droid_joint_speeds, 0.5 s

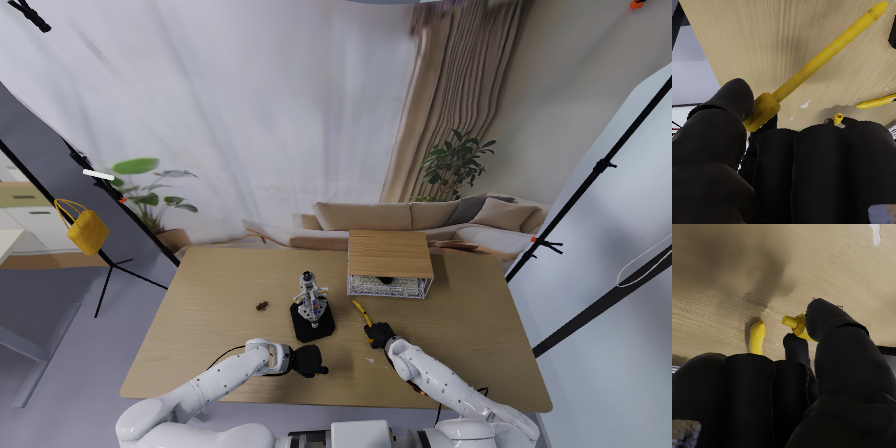R joints -79 -43 40 -104 -45 17 11, 419 -119 46, -1 52 -85, -100 0 1, 13, tips 7 -133 204, 13 -148 193, -20 -127 106, -7 -125 94, 13 -116 90. L joints 48 -22 -13 -113 57 -33 9, 278 94 128, -34 -21 -91, 44 -90 4, 12, tips -9 142 203, 6 156 194, -19 130 105, -5 128 94, 12 123 87. Camera -52 61 1270, 67 -4 -74, -5 -100 1

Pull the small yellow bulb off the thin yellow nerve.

[0.01, -0.06, -0.06, 0.11, -0.09, 0.01, -0.04, 1.00, 0.000, 0.000, 0.000, 0.000, 0.000, 0.000, 0.000, 0.000, 0.000, 0.000, 0.000, 0.000, 0.000, 0.000, 0.000, 0.03, -0.08, 0.06, 0.23, 0.66, -0.10, 0.59, 0.96, 0.000, 0.000, 0.000, 0.000, 0.000, 0.000, 0.000, 0.000, 0.000, 0.000, 0.000, 0.000, 0.000, 0.000, 0.000]
